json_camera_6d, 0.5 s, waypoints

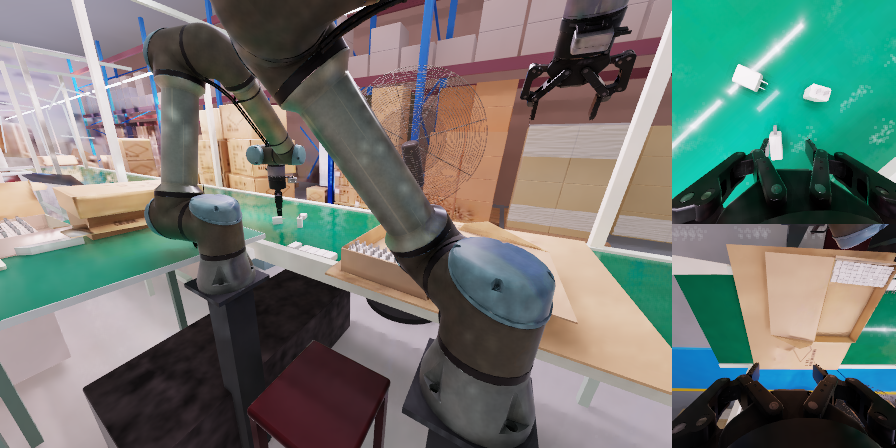R 460 -219 511, 27 71 65, -84 -16 52, 87. L -264 -53 1163, 0 95 32, 24 31 -92, 60. Camera 380, -1 -95 -32
{"right": {"position": [0.460, -0.219, 0.511], "rotation": [-0.480, 0.682, -0.552, -0.836, -0.164, 0.524], "gripper": 0.087}, "left": {"position": [-0.264, -0.053, 1.163], "rotation": [0.970, -0.080, 0.228, 0.242, 0.307, -0.921], "gripper": 0.060}}

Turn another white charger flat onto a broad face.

{"right": {"position": [0.460, -0.219, 0.511], "rotation": [-0.480, 0.682, -0.552, -0.836, -0.164, 0.524], "gripper": 0.087}, "left": {"position": [-0.280, -0.049, 1.181], "rotation": [0.945, -0.106, 0.308, 0.326, 0.299, -0.897], "gripper": 0.060}}
